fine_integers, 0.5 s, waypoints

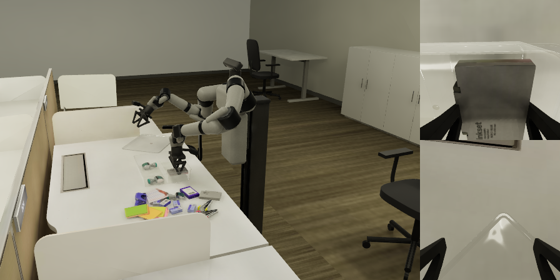R 503 -406 167, 72 13 -68, 17 -99 -1, 89. L 372 90 53, 0 1 -100, -1 100 1, 60. Base. Camera 770 1770 845, -30 -89 -34, -95 32 0
50250,-40643,16681,-28021,-2306,-12189,8903,37237,9028,5274,234,-31379,-204,5969,0,0,0

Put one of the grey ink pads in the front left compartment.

50249,-40635,16672,-28016,-2297,-12173,8903,37161,8955,2981,280,-31342,-180,7485,0,0,0
